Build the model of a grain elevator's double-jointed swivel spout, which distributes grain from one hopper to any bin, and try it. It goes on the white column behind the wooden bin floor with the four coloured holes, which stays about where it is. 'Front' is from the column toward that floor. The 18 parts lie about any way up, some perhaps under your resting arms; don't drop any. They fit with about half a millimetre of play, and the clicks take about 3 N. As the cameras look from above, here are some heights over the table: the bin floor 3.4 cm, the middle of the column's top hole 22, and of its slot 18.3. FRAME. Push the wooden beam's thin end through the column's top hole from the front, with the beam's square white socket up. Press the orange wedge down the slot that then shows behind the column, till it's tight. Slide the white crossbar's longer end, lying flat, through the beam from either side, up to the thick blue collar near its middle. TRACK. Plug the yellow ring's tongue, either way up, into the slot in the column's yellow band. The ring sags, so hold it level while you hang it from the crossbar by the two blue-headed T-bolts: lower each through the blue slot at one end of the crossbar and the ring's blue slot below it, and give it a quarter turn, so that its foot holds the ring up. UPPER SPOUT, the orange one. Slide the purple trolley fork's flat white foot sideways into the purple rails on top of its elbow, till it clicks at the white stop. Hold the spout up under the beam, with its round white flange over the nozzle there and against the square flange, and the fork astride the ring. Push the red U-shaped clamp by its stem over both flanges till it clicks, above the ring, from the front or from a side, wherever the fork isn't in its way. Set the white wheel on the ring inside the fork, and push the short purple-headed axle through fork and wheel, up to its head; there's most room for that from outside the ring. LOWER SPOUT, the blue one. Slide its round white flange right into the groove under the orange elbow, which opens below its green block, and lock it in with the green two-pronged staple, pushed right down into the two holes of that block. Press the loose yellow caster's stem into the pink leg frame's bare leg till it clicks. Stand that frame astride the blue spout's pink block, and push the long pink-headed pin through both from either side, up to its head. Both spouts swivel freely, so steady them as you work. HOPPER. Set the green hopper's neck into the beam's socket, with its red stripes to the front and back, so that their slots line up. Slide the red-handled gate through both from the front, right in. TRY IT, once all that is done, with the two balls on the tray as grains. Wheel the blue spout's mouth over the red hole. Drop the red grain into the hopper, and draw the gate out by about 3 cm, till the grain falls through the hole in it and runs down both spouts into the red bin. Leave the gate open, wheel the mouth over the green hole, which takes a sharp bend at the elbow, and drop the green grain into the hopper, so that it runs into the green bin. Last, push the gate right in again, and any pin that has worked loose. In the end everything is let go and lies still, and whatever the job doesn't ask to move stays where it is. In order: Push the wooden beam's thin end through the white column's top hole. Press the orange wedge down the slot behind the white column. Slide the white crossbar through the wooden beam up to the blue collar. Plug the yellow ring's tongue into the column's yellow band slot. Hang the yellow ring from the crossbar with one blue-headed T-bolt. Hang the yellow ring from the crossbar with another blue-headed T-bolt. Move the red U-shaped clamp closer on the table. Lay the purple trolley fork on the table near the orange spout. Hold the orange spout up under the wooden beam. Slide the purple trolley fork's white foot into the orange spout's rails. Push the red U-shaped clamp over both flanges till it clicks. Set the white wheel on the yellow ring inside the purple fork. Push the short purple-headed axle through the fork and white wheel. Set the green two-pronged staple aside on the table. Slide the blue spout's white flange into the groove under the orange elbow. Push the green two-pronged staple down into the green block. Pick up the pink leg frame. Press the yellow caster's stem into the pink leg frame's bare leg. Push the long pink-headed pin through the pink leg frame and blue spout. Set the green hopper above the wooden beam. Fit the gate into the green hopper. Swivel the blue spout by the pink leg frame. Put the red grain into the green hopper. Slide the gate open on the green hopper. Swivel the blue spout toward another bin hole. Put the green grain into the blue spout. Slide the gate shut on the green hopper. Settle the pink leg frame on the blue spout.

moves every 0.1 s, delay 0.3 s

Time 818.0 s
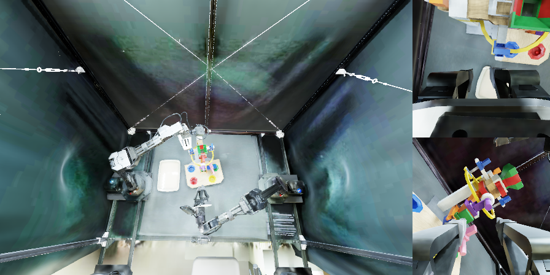C564 R499763296493500600449586497033 L475740354506599510472492596021

L491520469517491510500
L490517472519492508500
L490515474520495505500
L490513475521496502500
L490513477522497499500
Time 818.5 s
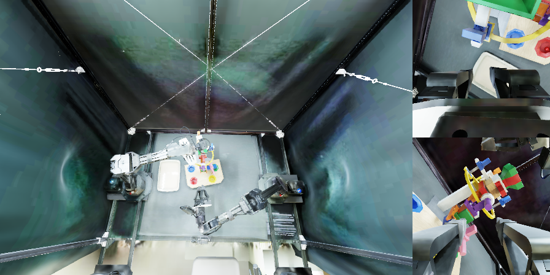C564 R499763296493500600449586497033 L474750340484595528459468585021

L491512478523499497500
L492512479523501496500
L493512480522502494500
L495515481521503492500
L496518481520504490500
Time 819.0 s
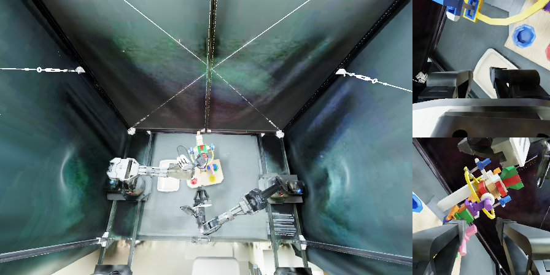C564 R499763296493500600449586497033 L470759328479582554454443568021

L496523480518506489500
L497528479517507489500
L498523485513506493500
L497520489510506495500
L497518491509505494500
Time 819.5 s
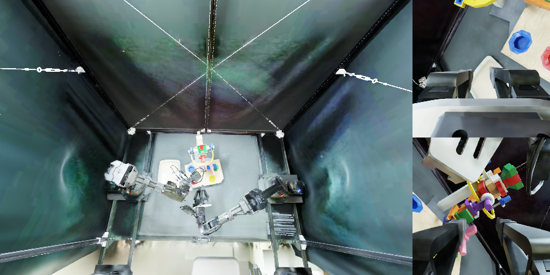C564 R499763296493500600449586497033 L468768318492565575446434552021

L498512495507503496500
L499505497504503499500
R502495500499499500500
R504489501498497500500 L499500503
R509480501497495500500 L499500503
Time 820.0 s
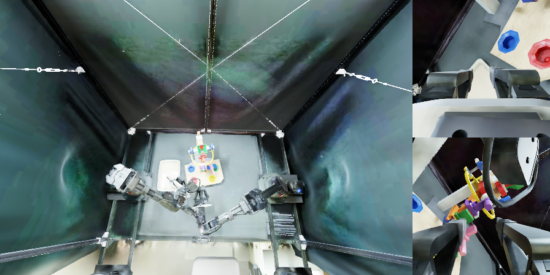C564 R499763296493500600449586497033 L467776313503557582444433548021

R512473501496493501500 L499499503
R511477500496494501500 L499499502
R510482501496495501500
R510485501497496500500
R510486501497496501500
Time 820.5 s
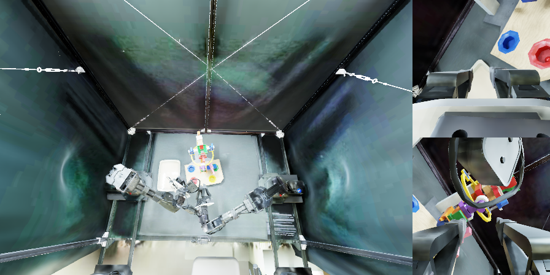C564 R502759297487502599451587492033 L467777313503556583444432548021

R509488501497497501500
R507490501498497501500
R506491501498497501500
R506492500498498501500
R506492499498498501500
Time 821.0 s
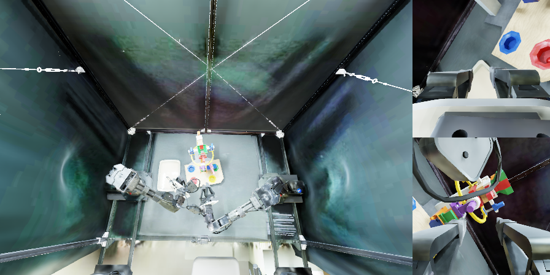C564 R505754298481506598453587486033 L467776314503555583444432547021

R505492500498498501500
R504494500
R503495500
R502497499
R501497499
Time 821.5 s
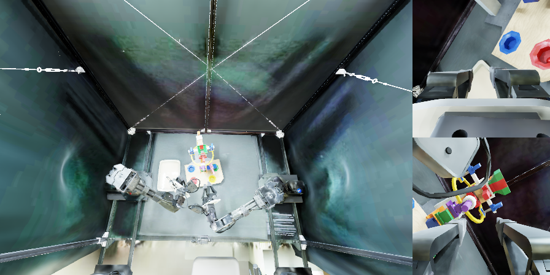C564 R507751298479508597453587483033 L467776314503555583444432547021

R501497499
R501498500
R501497500
hold
hold
hold
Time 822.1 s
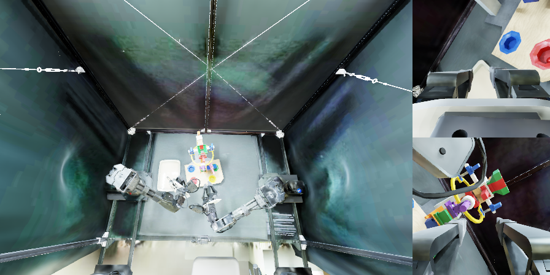C564 R508751298478508597453587482033 L467776314503555583444432547021

hold
R509491506497494501500
R517480513495488503500
R515482511495490503500
R505483516496488506500
R496485522495485508500
R490483527494483511500
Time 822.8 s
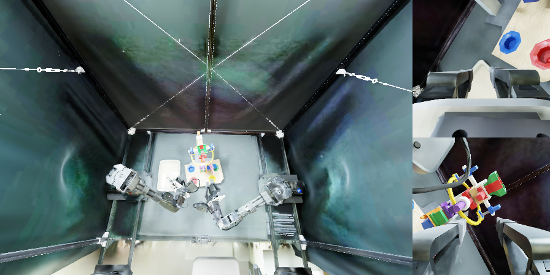C564 R512746301470512595453584475033 L467776314503555583444432547021

R487482530494484512500
R483483528495484512500
R479484525496483512500
R478485524496482511500
R478485522496482510500
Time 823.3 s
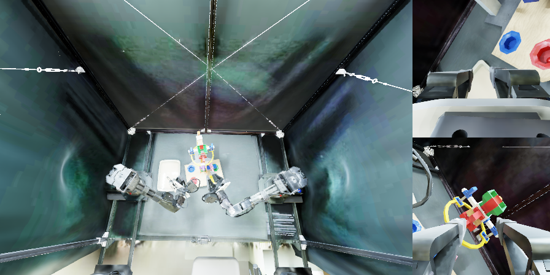C564 R510738310447514583448573455033 L467776314503555583444432547021

R482487521496481508500
R485489517496480506500
R492494515496480503500
R497499513496479500500
R505507510495479496500
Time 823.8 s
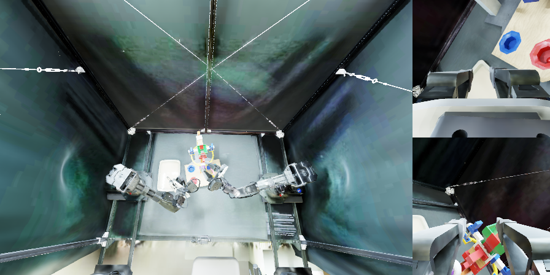C564 R501729319423508563452558434033 L467776314503555583444432547021

R511514509494480493500
R519525507493482488500
R525532506493484485500
R528536505493487483500
R529539506493491483500
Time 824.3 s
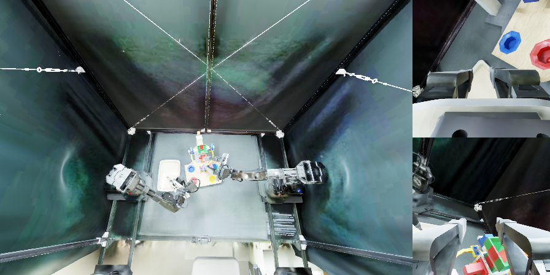C564 R504728323407513534476550417033 L467776314503555583444432547021

R524535505494494485500
R521538506494496484500
R521540507493496483500
R519539507493497484500
R518541507492497484500
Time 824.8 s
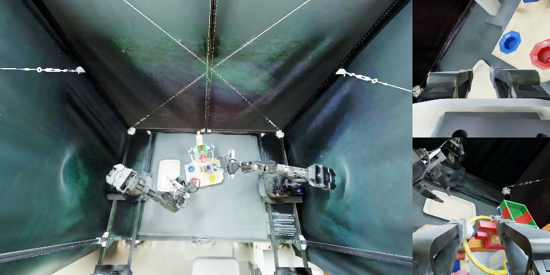C564 R517738324407534516501544410033 L467776314503555583444432547021

R517545506491497484500
R515540507492497486500
R515542505489497485500
R515545504487496484500
R512539503488496487500
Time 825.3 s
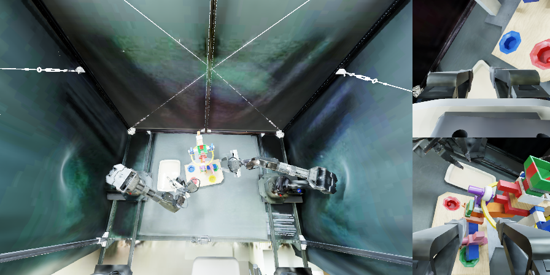C564 R527751325416554506515535408033 L467776314503555583444432547021

R500539506486495492500
R490541507483493496500
R489535509485495497500
R487526513486498502500
R483519515488498506500
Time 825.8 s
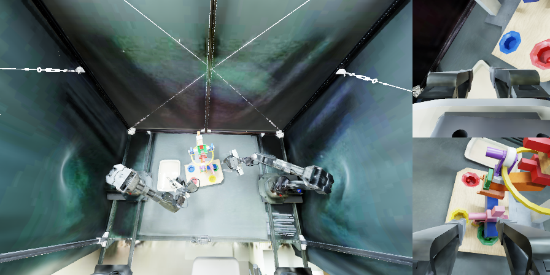C564 R532765326425566490528519406033 L467776314503555583444432547021

R483516517488500506500
R485513516489501506500
R487510513492500505500
R489508513494501504500
R490506513495501504500
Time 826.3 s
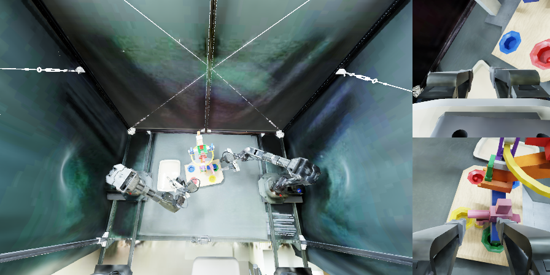C564 R528776330424560475534503406033 L467776314503555583444432547021

R491505513496502504500
R492504513496502504500
R493506512496502504500
R493505512496502504500
R493505512497502503500
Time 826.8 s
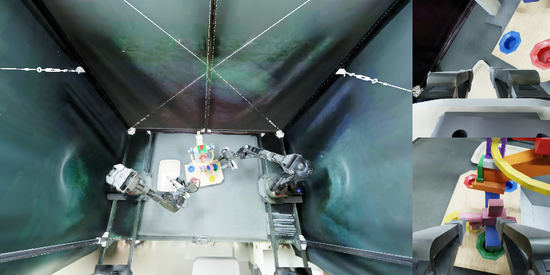C564 R526778333422555472534501406033 L467776314503555583444432547021

R494503510497502502500
R495503508
R496502507
R496502507
R496502507
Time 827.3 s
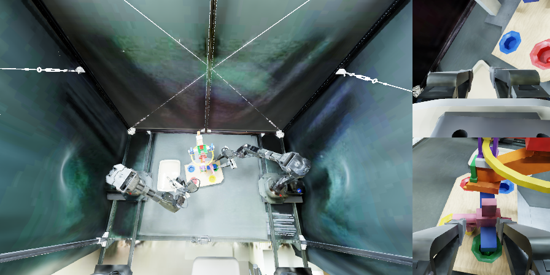C564 R525779334420552471534499406033 L467776314503555583444432547021

R496502507
R497502505
R498501503
hold
hold
hold
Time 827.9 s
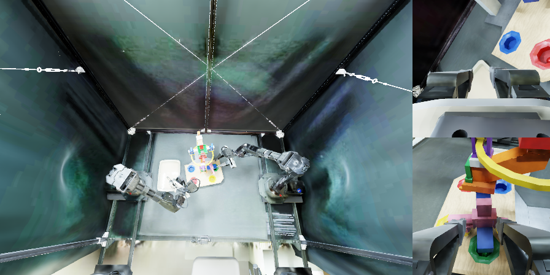C564 R524780336419551471532498405033 L467776314503555583444432547021

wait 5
R498501499501499500500
R496502498
R494504497
R493504496500498500500
R494503495
R495503495
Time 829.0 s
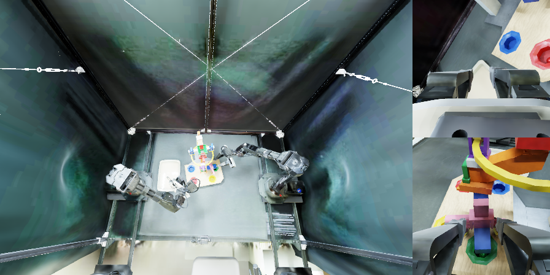C564 R523780337419551472532499405033 L467776314503555583444432547021

R494503495
R494504494
R493504494
R493504494
R493504494
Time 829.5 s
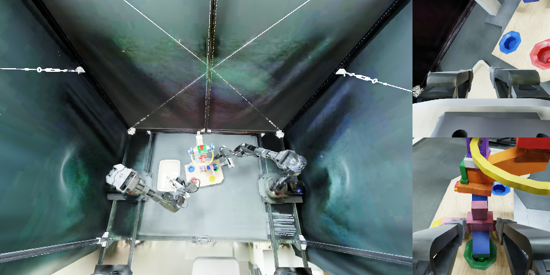C564 R521781336419551471533499406033 L467776314503555583444432547021

R493503495
R493503495
R494503495
R494503494
R494504495
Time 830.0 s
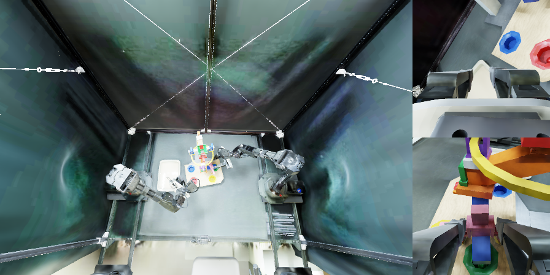C564 R518783335419551471533499406033 L467776314503555583444432547021

R495502495
R497502496
R498501496
R499501496
R499500496
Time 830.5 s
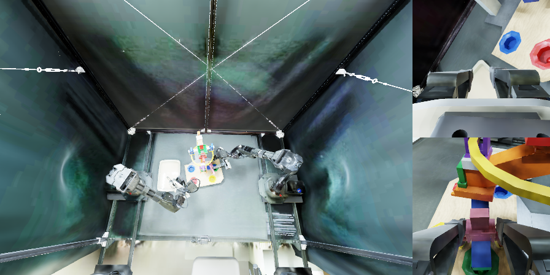C564 R517784334419551471533499406033 L467776314503555583444432547021

R499500496
R499500497
R500501498
hold
hold
R500499500500500500467
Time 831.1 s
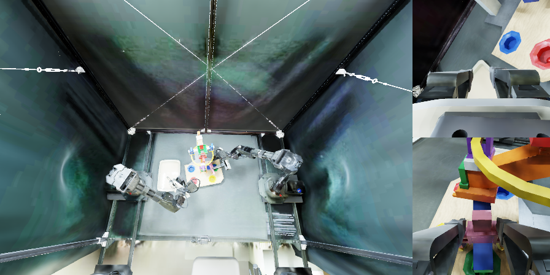C564 R516784334419551470534499406033 L467776314503555583444432547021

R500500500500500500467
R500500500500500500480
R500500500500500500481
R500499500500500500481
R500500500500500500481
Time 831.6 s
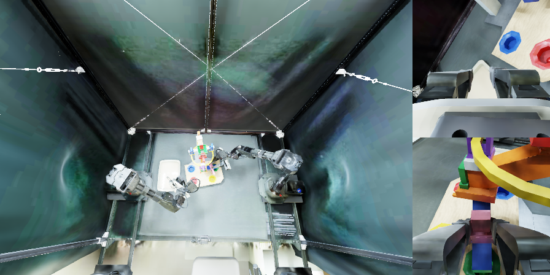C564 R516784334419551470534499406019 L467776314503555583444432547021

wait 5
L506500498500500500479
L513500497500500500479
L525499494500500500491
L533499493
L539499494
L542500496499498498500
L536499498499498498500
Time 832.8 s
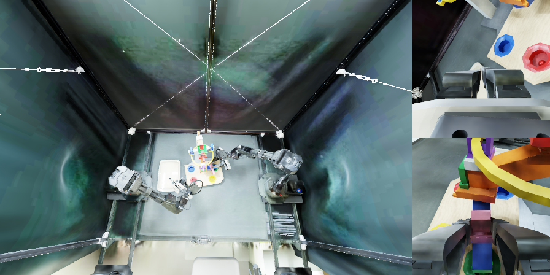C564 R516784334419551470534499406019 L472777311504555583445431548000

L536500499
L539501499
L542502500500498498500
L542503502500497498500
L543504504500498498500
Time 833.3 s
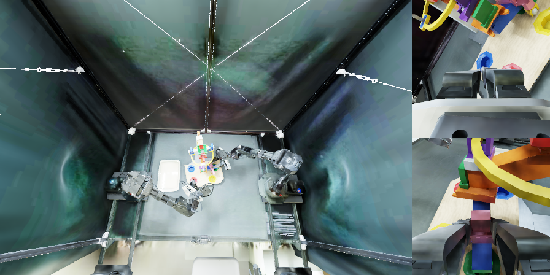C564 R516784334419551470534499406019 L488779308504556583445432548000

L541504505500498498500
L540505506499498497500
L540506508499498497500
L535505509500498497500
L530505512500498497500
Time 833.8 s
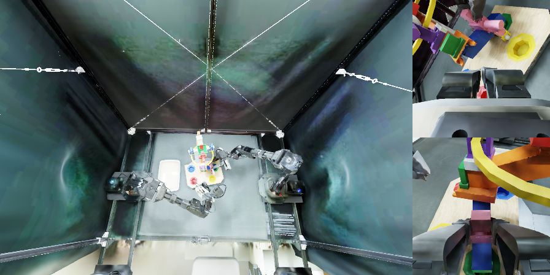C564 R516784334419551470534499406019 L505783308502555583445431547000

L525504511500498498500
L522502511500498498500
L519500511499498497500
L516498510499498497500
L511495509500499497500
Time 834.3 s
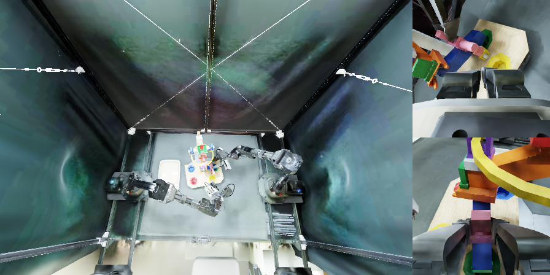C564 R516784334419551470534499406019 L518789310501555584444431546000

L507493510500499497500
L506492511500499497500
L505492513499499497500
L505493514
L504492515
